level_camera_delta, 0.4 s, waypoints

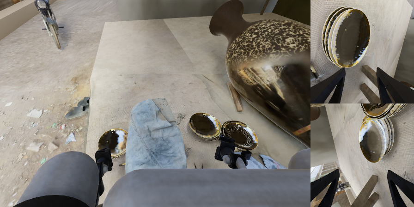R 349 682 367, 14 49 86, -9 87 -48, 78. L -262 730 330, -13 58 80, -10 -81 57, 49. Base. Camera 901, 0 72 69, 100 0 0

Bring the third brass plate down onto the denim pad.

R500500500500500500501 L510537492492494498502 B500500500
